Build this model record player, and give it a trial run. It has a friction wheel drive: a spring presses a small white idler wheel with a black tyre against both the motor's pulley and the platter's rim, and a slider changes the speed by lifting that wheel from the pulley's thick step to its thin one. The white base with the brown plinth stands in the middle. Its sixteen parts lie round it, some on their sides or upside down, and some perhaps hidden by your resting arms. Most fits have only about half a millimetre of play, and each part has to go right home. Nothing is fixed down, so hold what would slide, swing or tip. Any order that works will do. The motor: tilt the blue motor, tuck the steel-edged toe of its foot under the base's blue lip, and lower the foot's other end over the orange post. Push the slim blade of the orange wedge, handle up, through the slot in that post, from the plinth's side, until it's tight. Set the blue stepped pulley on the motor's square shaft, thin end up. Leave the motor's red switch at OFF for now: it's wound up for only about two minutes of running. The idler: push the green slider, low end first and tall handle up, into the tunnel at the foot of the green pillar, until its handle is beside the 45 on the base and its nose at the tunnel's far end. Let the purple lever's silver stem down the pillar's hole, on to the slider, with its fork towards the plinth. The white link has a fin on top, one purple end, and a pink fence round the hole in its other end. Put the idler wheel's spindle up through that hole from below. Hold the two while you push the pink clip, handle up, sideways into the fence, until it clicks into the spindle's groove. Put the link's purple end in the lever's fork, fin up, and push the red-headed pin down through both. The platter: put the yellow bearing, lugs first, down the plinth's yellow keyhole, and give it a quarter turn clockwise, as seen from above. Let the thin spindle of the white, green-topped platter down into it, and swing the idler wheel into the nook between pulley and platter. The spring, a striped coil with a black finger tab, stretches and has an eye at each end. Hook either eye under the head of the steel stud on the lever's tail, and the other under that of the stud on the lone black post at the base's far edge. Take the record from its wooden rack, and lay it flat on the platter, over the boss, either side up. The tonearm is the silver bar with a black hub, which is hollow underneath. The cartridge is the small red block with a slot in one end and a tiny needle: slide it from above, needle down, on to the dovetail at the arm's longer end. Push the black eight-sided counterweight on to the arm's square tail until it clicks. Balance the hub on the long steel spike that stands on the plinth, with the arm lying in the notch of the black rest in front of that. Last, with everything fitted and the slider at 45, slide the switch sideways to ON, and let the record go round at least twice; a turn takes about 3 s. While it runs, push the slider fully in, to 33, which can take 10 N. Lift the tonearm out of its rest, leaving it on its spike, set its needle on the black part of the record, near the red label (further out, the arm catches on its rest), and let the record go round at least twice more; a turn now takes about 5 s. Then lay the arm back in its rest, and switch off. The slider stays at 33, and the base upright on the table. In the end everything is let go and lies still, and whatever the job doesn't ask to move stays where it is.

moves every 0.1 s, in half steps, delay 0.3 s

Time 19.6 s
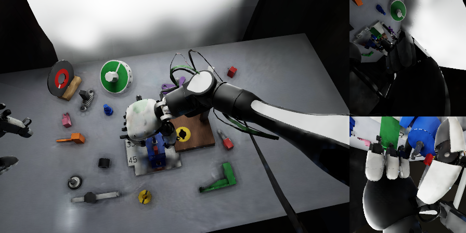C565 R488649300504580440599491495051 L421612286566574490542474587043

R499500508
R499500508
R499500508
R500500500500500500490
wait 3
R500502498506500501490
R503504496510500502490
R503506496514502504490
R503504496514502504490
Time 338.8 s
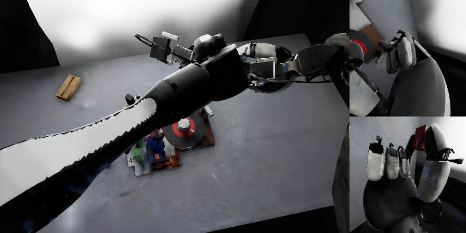C565 R541616348436504577490401497018 L506614322488594468533534588034

R494496473474514526490
R494498473474514526490
R492498471473514528490
R492500471472514526490
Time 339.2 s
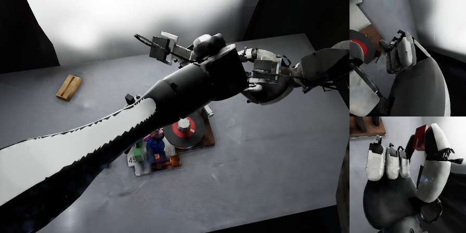C565 R540615343443505582511402514018 L506614322488594468533534588034

R492500471472514526490
R492500471472512526490
R492502471470512526490
R491504468470514524490
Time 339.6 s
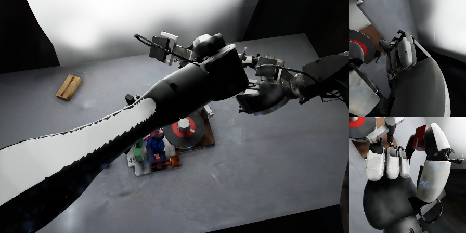C565 R537614338450511586534411531018 L505614322488594468533534588034

R491504468470514524490
R489504468470512524490
R491506468470512522490
R489506468468512521490
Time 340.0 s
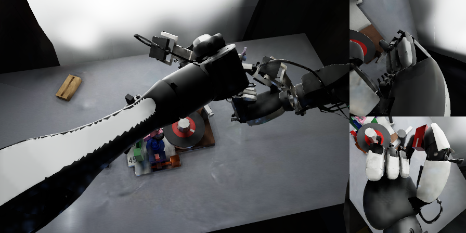C565 R535614333455518588550424542018 L505614322488594468533534588034

R489508466468514521490
R487508466468514523490
R487512466466512521490
R487512466466512521490
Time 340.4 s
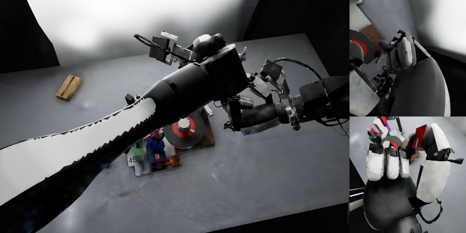C565 R533615327460531586567446551018 L505614322488594468533534588034

R487514466467512519490
R487518464467514519490
R485524463467512517490
R485526465469510516490
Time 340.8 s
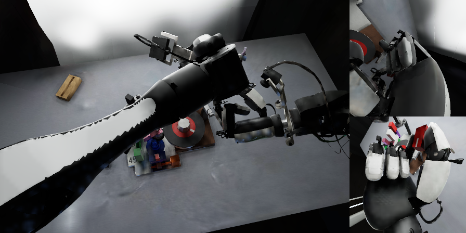C565 R530616321462544582579469553018 L505614322488594468533534588034

R486522474478508511490
R491522480483506507490
R492522485485504506490
R495520491487504504490
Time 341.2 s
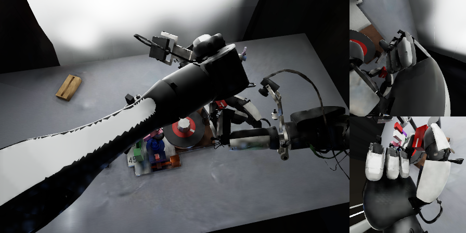C565 R528620316464555575586488550018 L505614322488594468533534588035

R495516491489504504490
R495514493491504505490
R495516491491504505490
R495516491489504504490
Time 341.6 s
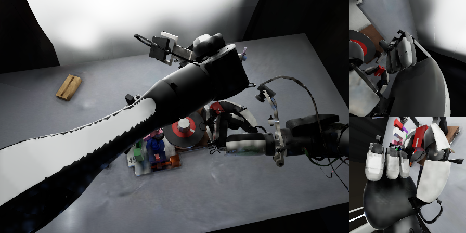C565 R527623314464561571588496548018 L505614322488594468533534588035

R495512493493502503490
R497504495
hold
hold
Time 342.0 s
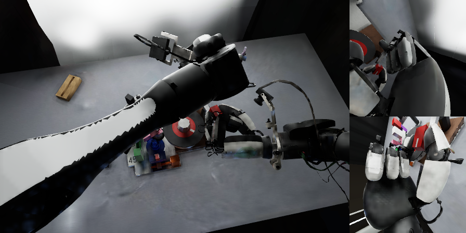C565 R527626313465564568589500545018 L505614322488594468533534588035

hold
R500504500500498498490
R500512502503496496490
R499516504505494495490
R499512504503496496490
R500506502
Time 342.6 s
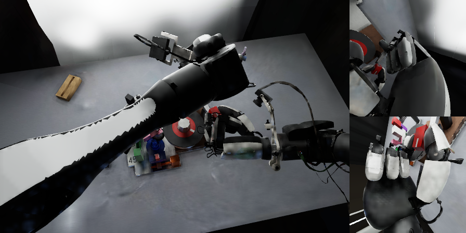C565 R527627312465564568589501545018 L505614322488594468533534588035

hold
hold
hold
R499502496
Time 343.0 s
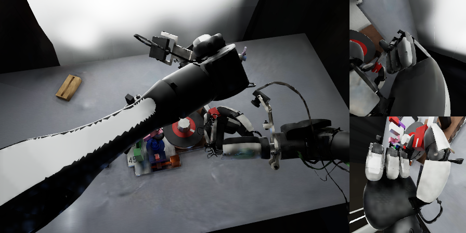C565 R527629313464564568588498547018 L505614322488594468533534588035

R499502494
R499502496
hold
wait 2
R501498504
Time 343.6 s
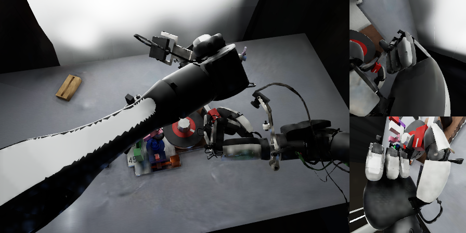C565 R527629312464564568588498548018 L505614322488594468533534588035

R505494507502500500490
R505494507
R503498505
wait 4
R498498500
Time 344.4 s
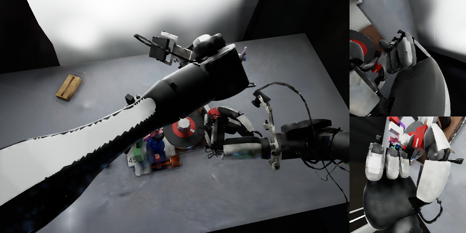C565 R527629313464564568588498548018 L505614322488594468533534588035

R496498497
R497500495
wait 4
R500504500
R500506500
R502506502
R502506502
R502508502
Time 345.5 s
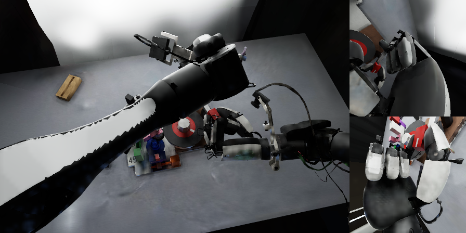C565 R526629312464563568588498548018 L505614322488594468533534588035

R500506500
R500506500
R500508500
R500508500
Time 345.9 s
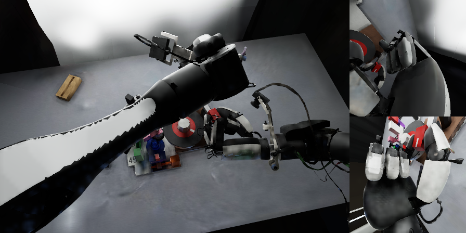C565 R527629312464563569588498548018 L505614322488594468533534588035

R500510498
R502510500
R502510500
R500500500500500500490
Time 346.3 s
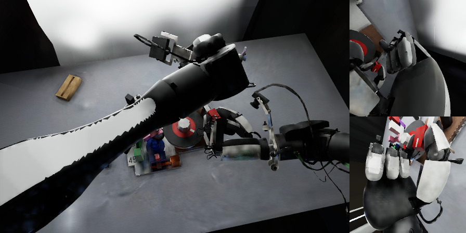C565 R526629312463562569587498549018 L505614322488594468533534588035

R500500500
hold
hold
R502504500
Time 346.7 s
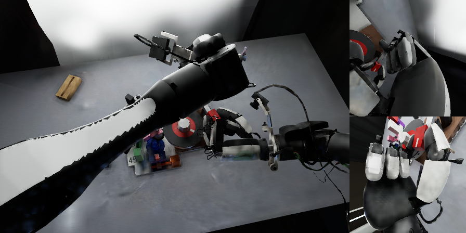C565 R526630312463563569587498549018 L505614322488594468533534588035

R502506500
R502508502
R500508502
R500508500
R500508500
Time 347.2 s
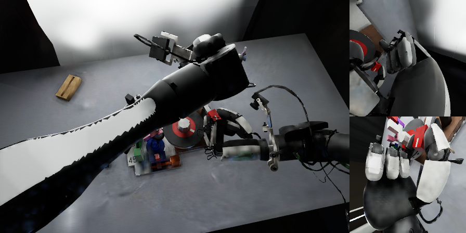C565 R527631312463563569587498549018 L505614322488594468533534588035

R502510500
R502510500
R500510500
R500508500
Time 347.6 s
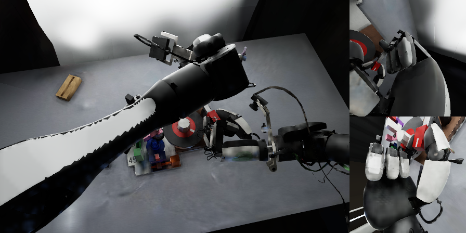C565 R527632312463563569587498549018 L505614322488594468533534588035

R500506500
R502506500
R500504500
hold
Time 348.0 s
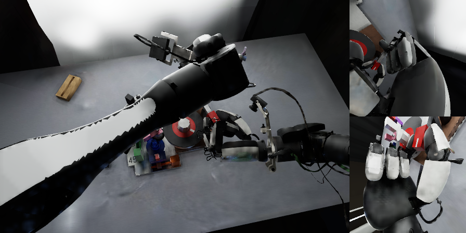C565 R527633312463562569587498549018 L505614322488594468533534588035

hold
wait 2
R500498500498502498490
R502494502497502495490
R502496502499502496514
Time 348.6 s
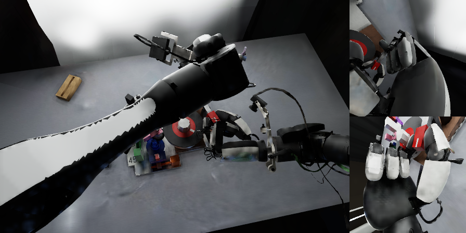C565 R526633312462562569587499549018 L505614322488594468533534588035

R502496502502500498512
R502498502500500500508
R502498502500500500505
R500496500500500500505
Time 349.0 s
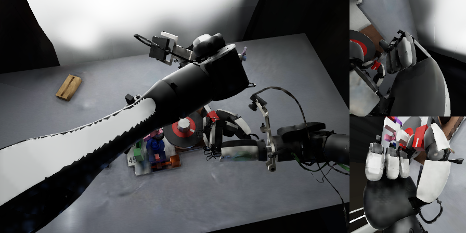C565 R527633312464564568588498548018 L505614322488594468533534588035

hold
hold
hold
hold
